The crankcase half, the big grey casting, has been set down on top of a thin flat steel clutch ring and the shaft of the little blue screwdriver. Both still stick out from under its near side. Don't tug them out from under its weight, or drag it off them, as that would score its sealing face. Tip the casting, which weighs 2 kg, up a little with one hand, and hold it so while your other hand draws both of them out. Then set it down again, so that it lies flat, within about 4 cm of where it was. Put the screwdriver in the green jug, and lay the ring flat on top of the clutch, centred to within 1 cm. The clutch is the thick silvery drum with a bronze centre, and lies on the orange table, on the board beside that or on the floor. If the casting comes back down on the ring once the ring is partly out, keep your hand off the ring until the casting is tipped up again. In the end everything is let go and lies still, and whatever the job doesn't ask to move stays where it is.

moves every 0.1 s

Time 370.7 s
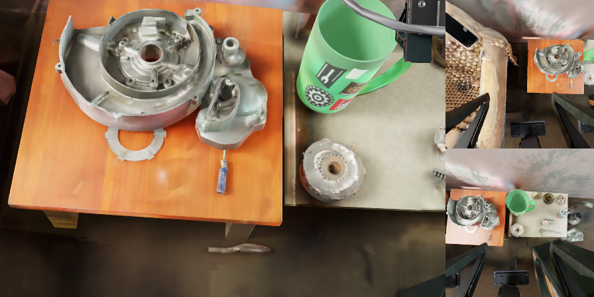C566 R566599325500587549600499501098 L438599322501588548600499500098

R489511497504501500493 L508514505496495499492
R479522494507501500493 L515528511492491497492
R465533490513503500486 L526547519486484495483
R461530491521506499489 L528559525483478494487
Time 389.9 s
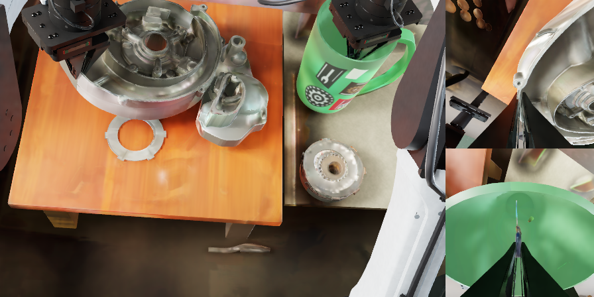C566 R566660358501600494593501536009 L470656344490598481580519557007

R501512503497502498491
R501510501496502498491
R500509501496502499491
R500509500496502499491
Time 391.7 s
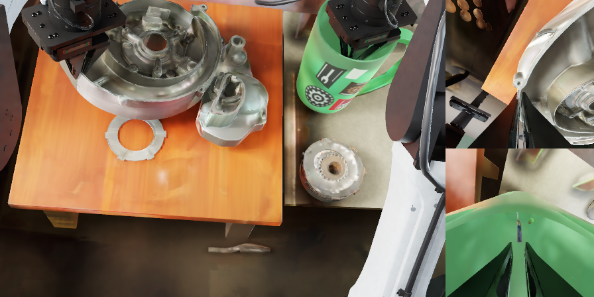C566 R566663359502600492594501534021 L470656344490598481580519557007

hold
hold
hold
R500488499
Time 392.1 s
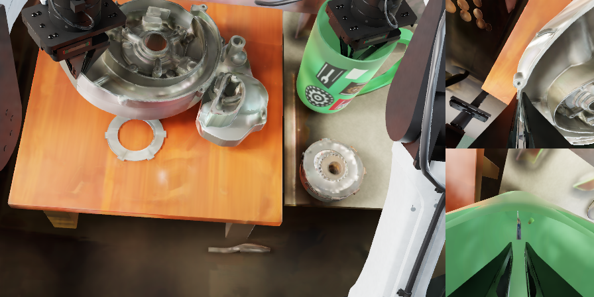C566 R566663359502600492594501534021 L470656344490598481580519557007

R500475500502500501500
R500455501504500502500
R499438503507499502500
R498427503509499502500
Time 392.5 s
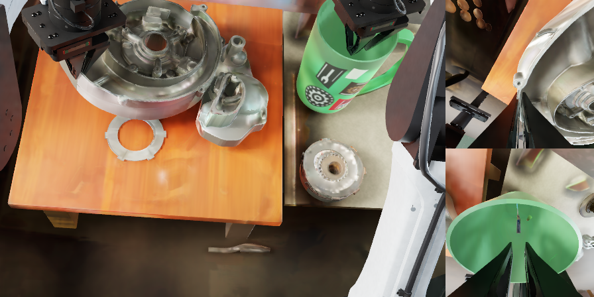C566 R566656359502600492594501534021 L470656344490598481580519557007

R498423498509499503500
R486430485511497505500
R473439473514495508500
R455454457517492510500
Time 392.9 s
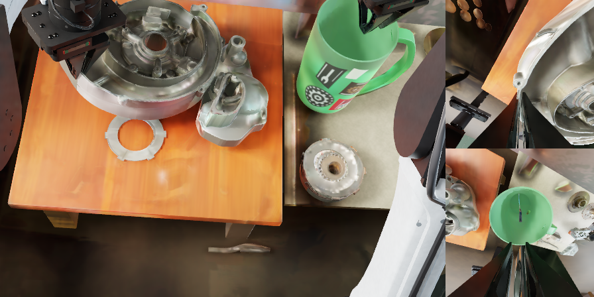C566 R564639354500600499594500535021 L470656344490598481580519557007

R443464457523490511500
R433479467528489512500
R432489479530490514500
R434502487529492514500
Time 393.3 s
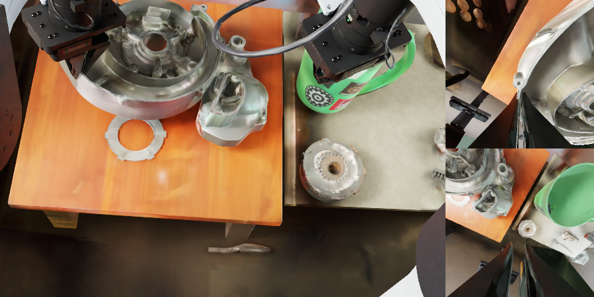C566 R545637334491599512588502547021 L470656344490598481580519557007

R434510492527494515500
R432513494527495516507
R430512495527495517507
R429510496527495518506
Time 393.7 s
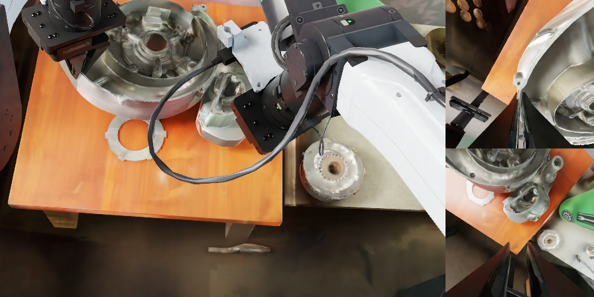C566 R526649322482596522582502556028 L470656344490598481580519557007

R429508497527496518500
R429507499527497518500
R430506500526498518500
R435502512524500518500
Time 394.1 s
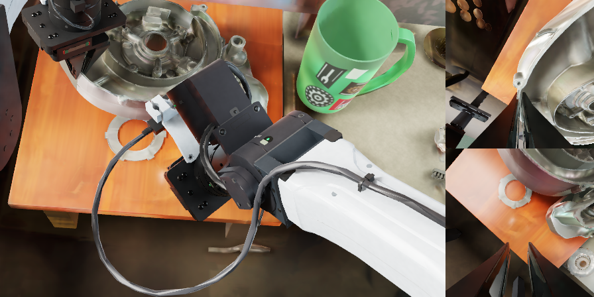C566 R507661311471591531575501566030 L470656344490598481580519557007

R438499523521501517500
R442500535517502515500
R446504537514502512500
R453499535512501511500
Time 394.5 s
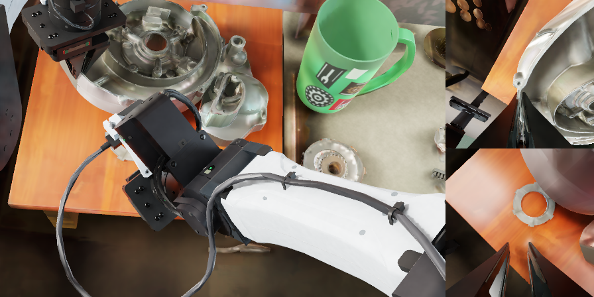C566 R496670313468588535574500567030 L470656344490598481580519557007

R455489533512500512500
R461476532513500513500
R469474527512501512500
R477476521510501510500
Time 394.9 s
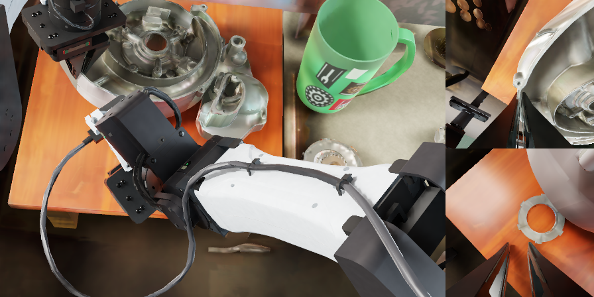C566 R490672316465586538574500567030 L470656344490598481580519557007

R479477519509501509500
R480477519509500509500
R480478518509500509500
R482480516508500508500
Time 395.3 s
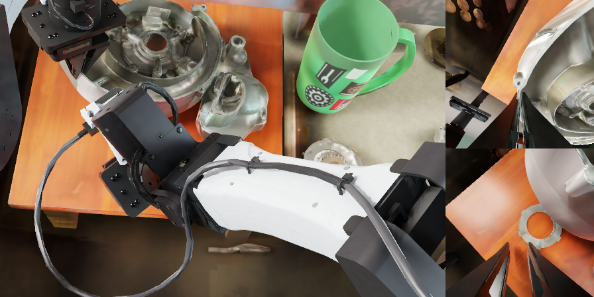C566 R488669319462583541574500567030 L470656344490598481580519557007

R487485512506500506500
R493491507504500504500
R497495503
R499498501
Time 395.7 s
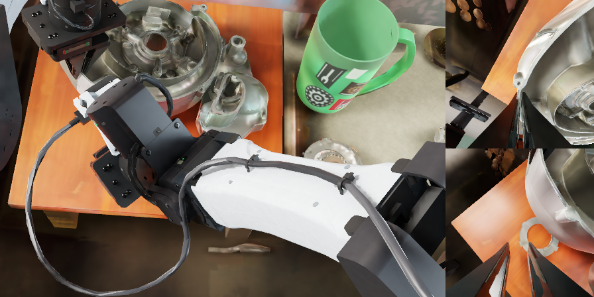C566 R485666321459579545574501567030 L470656344490598481580519557007

hold
hold
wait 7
R501504502500500500505
R500507506500500500505
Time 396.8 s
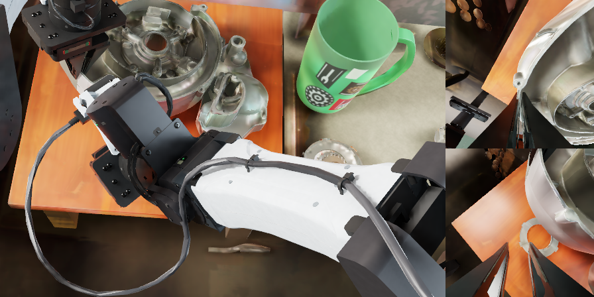C566 R485666322459579545574501567033 L470656344490598481580519557007

R499513511
R497518513
R498519512
R498514510
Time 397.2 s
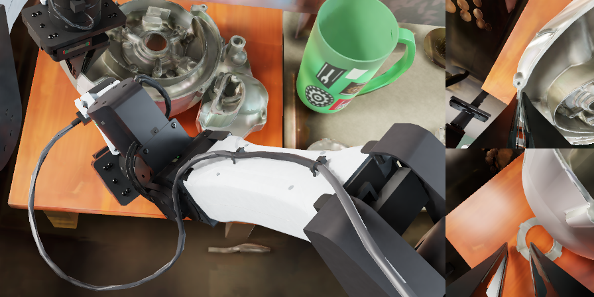C566 R485671323460580545575500566034 L470656344490598481580519557007

R495508508
R496508507
R497510505
R499510504
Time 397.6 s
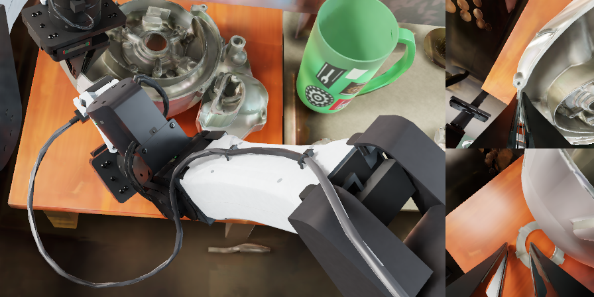C566 R484672325459579546575500566034 L470656344490598481580519557007

R500509503
R501507502
R501507502
R501508501
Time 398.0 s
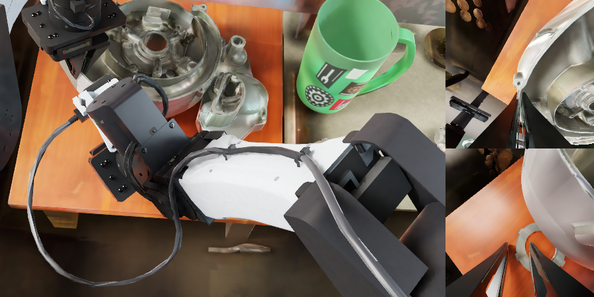C566 R484672325459578547575500566034 L470656344490598481580519557007

R502508501
R501506500
R502506498
R502506497498499498500
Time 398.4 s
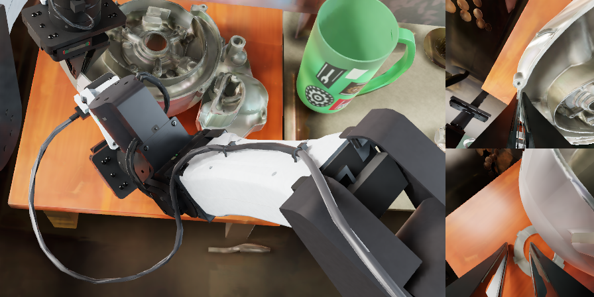C566 R483673326458578547575500567034 L470656344490598481580519557007

R502506496498499498500
R502506496497500498500
R503506496497500498500
R503506496497500498500
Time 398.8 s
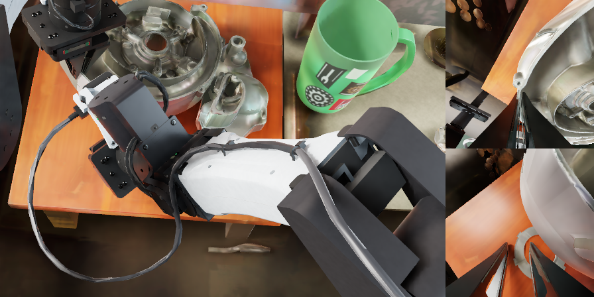C566 R483673327457577547574501567034 L470656344490598481580519557007

R504506496497500498500
R504506496498500498500
R504506496498500497495
R504506496498500497495
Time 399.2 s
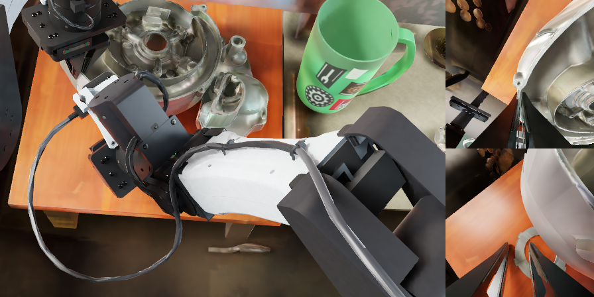C566 R483673327457577546574501567031 L470656344490598481580519557007

R504505496498500497494
R504504497499500498494
R504504497499500498494
R504504497499501498494
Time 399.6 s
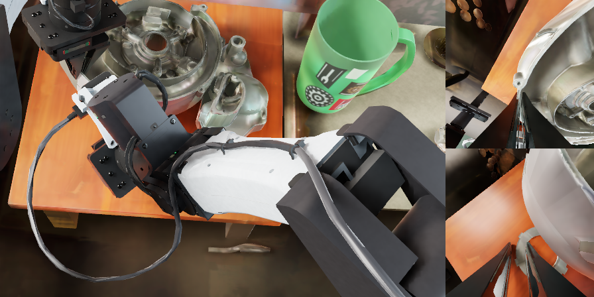C566 R482673327456578546574502568023 L470656344490598481580519557007

R504504497499501498494
R504504497499501498494
R505504497499501498494
R505504497499501498494
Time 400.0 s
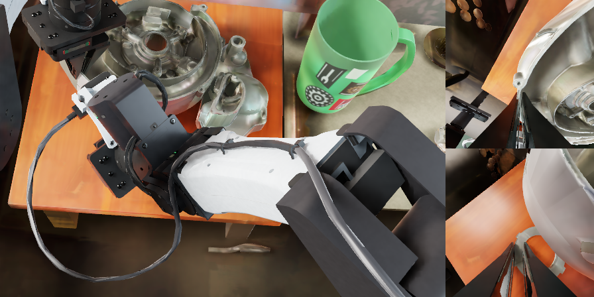C566 R482673326456578545573502568015 L470656344490598481580519557007

R505504498499501498494
R505504498499501498495
R505504498499501498495
R505504498499501498495
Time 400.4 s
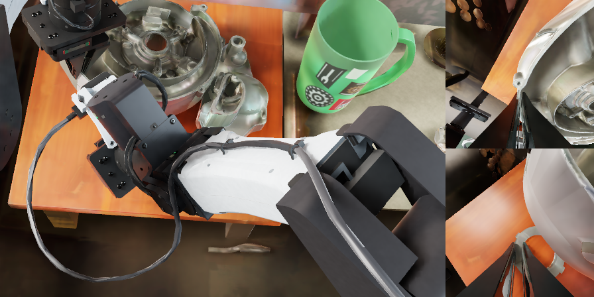C566 R482673326456578545573502568013 L470656344490598481580519557007

R505501498499501498507
R504498498
R503493499
R502488499
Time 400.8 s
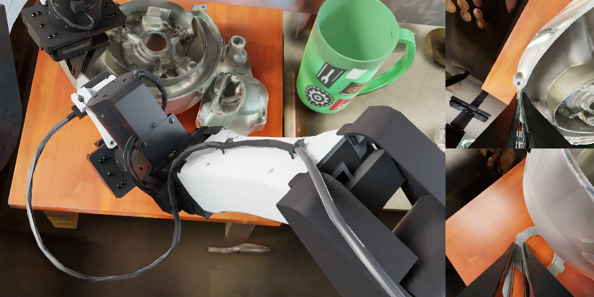C566 R482673326457578545574502568013 L470656344490598481580519557007

R504486491
R505483483
R507482474
R507480469502501502500
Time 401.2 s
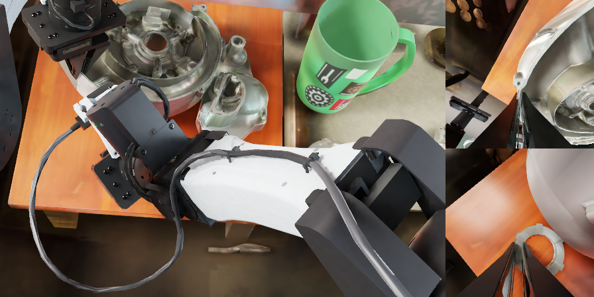C566 R486673320461582542573500568013 L470656344490598481580519557007

R506476467503501504500
R504472469504502505500
R501469477505503507500
R497467485506504508500
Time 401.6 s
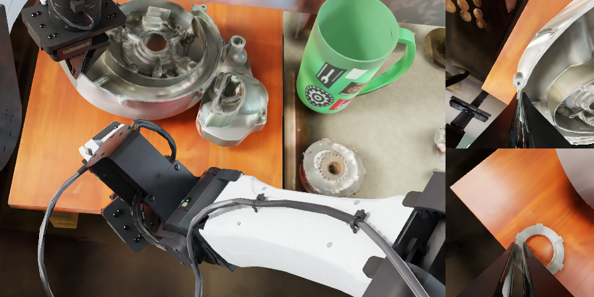C566 R490671307465585538572499570013 L470656344490598481580519557007

R493469498507504510500
R491472505507504510500
R489475509507503510500
R488475510508503511500
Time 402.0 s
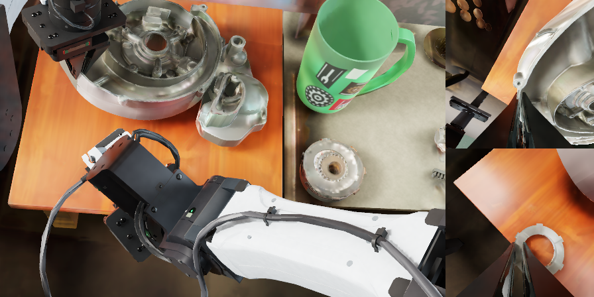C566 R491671305466586538573498569013 L470656344490598481580519557007

R486474510508502511500
R486474510508502511500
R485474510508502511500
R486480509506501510500
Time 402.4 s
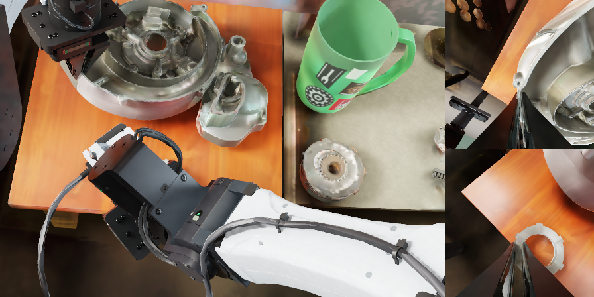C566 R490667306463583542574499567013 L470656344490598481580519557007

R489487508505501507500
R492493506503500505500
R495496503502500503500
R497498501
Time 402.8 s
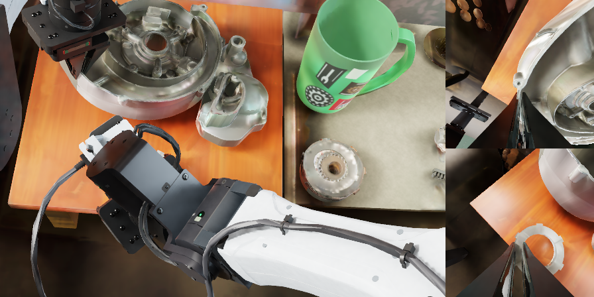C566 R488664308459579545574500567013 L470656344490598481580519557007

hold
hold
hold
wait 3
R516498499 L500502500501500499494
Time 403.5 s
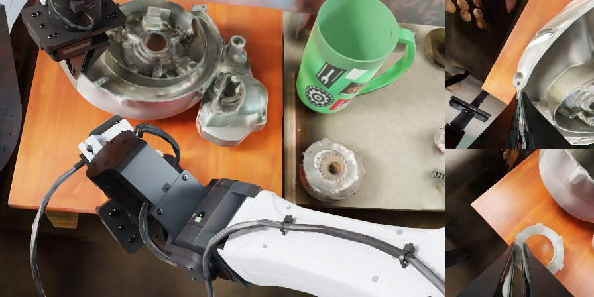C566 R488664308459579545574500567013 L470656344490598481580519557007

R531496499500501499500 L499505500501500498494
R550492498 L499508499502500497494
R563491497498501498500 L498511500504500495494
R570496495496499497500 L499510502507501495494
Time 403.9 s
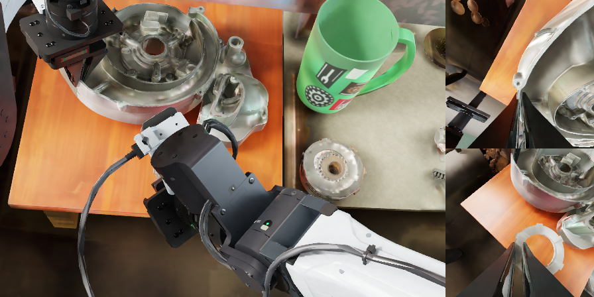C566 R504658310460575553579500561013 L469660342493598480580517557007

R570501492495497496500 L499509503508501495494
R569509494493496495500 L498509503508501495494
R565513496492495495500 L498509504508502495494
R561515499491494496500 L498509505508502495494
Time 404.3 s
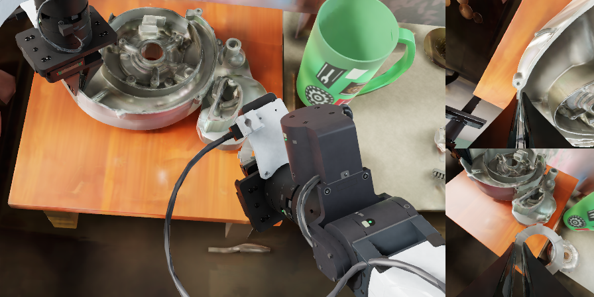C566 R530657315468576557586498551013 L469663341499599483580511559007

R556514500492492498500 L498509505508502495494
R545516502494490501500 L498508505508502495494
R536517506496489503500 L498508505507502496494
R520524510498487504500 L498506506506502496494
